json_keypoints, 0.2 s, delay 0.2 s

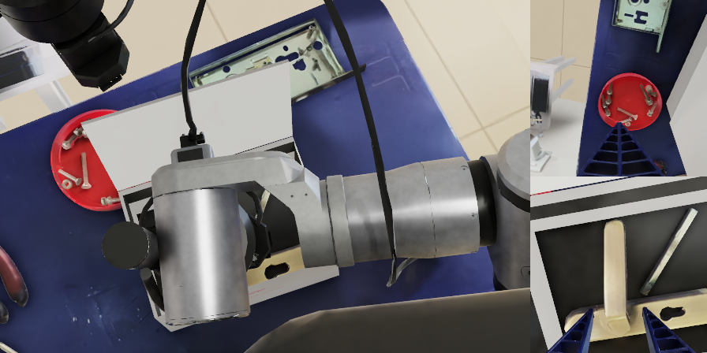R 297 65 56, 22 2 -98, 7 -100 0, 48. L 483 163 178, 5 -9 -99, -86 -50 0, 0. Camera 131 30 905, 28 -3 -96, -12 -99 0
{"right": {"points": [271.2, 63.5, 173.0, 294.8, 99.2, 55.9, 299.3, 31.7, 55.8]}, "left": {"points": [476.4, 173.5, 297.8, 474.3, 158.2, 178.4, 491.6, 168.3, 178.5]}}

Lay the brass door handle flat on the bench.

{"right": {"points": [273.7, 64.4, 160.3, 297.1, 99.8, 43.1, 301.8, 32.5, 43.1]}, "left": {"points": [476.3, 173.3, 297.8, 474.4, 158.2, 178.3, 491.6, 168.2, 178.5]}}
